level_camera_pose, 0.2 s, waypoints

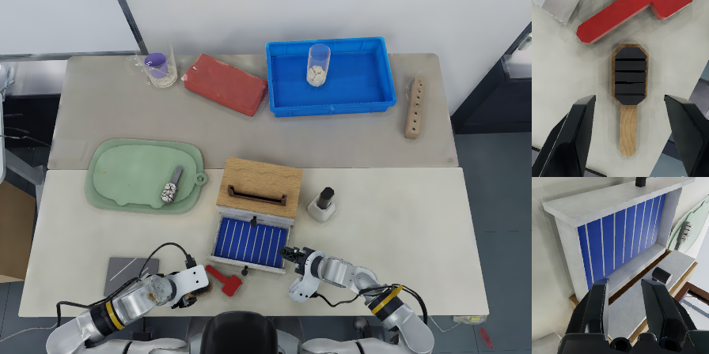R 42 995 181, -64 66 39, -67 -73 12, 23. L -186 1031 101, 32 94 14, 38 1 -93, 48. Camera 1085, -1 94 35, 100 1 0
R510749295436566539433427512023 L453758275532594514538501407048

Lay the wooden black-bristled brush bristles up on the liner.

R510749295436566539432427512024 L454761275531594514538501407049
